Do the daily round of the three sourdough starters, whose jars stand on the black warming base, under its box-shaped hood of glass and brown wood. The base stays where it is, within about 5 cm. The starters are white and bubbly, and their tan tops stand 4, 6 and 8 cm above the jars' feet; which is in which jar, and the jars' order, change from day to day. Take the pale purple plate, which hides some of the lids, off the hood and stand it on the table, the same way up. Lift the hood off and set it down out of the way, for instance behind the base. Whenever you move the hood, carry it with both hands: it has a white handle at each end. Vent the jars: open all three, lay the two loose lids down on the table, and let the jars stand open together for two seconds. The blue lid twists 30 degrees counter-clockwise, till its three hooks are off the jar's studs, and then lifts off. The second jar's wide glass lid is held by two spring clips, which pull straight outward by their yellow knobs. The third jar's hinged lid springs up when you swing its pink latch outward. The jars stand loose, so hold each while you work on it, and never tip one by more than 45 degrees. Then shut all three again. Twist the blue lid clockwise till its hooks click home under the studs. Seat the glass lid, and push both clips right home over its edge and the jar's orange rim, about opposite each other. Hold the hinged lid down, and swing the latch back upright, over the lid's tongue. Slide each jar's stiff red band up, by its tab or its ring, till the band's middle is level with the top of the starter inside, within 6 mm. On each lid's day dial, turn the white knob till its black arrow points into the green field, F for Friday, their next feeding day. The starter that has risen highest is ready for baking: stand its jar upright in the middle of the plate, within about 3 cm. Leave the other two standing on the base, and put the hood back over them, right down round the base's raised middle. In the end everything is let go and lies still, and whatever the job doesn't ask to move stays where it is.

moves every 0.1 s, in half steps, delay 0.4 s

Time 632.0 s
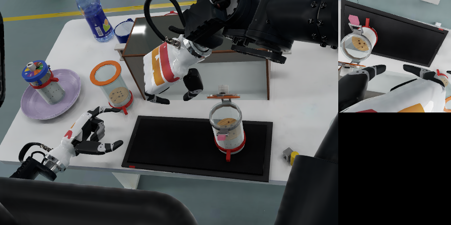C551 R470632357498599511400499497029e533555305 L432658365598521497503499600088e356635280

L631486499502528500500
L618488497502524500500
L604488498502520500500
L575488498502514500500
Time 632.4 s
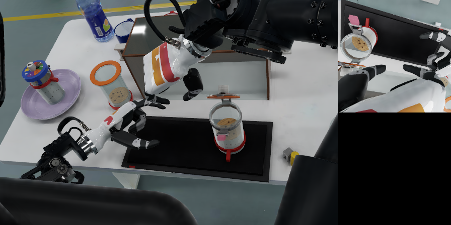C551 R470632357498599511400499497029e533555305 L458659364593524471530500596088e365637296

L555490499502510498500
L528494498
L512496498
hold
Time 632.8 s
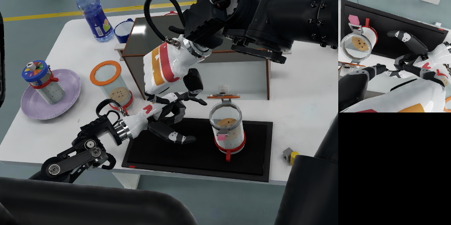C551 R470632357498599511400499497029e533555305 L478658363587525459543500590088e377638306

hold
hold
R507492484497514505500 L515502493
R512482469491528508500 L528506486
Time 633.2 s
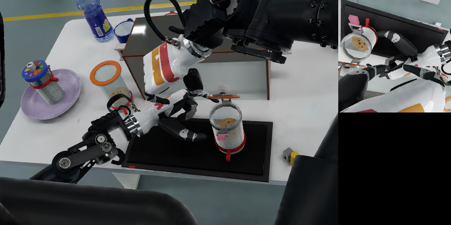C551 R470632357498599511400499497029e535554303 L481658363587525457545500589088e382638308

R525472454486544511506 L537508482
R528468447483556516506 L541510479
R530474457483558516513 L535508482e513494514
R528480469483558516512 L528504486e506490519
R527486484483558516519 L509500504502498502460
R527492490483558516516e537514463 L501500504500500502460
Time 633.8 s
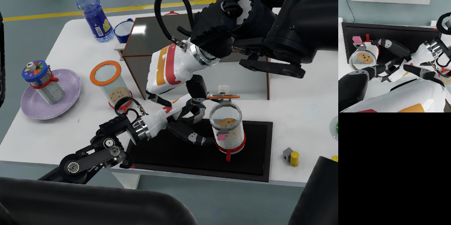C551 R474627349491600503405491528030e542551296 L488660359587525457545500589088e385638308

R526496497483558516521e533518471 L498500502500500500460
R527500500481556518516 L498500500500500500460
R530502508483556518518 L498500500500500500460e491490516
R532504514483558518513 L498500500500500500460e490488519
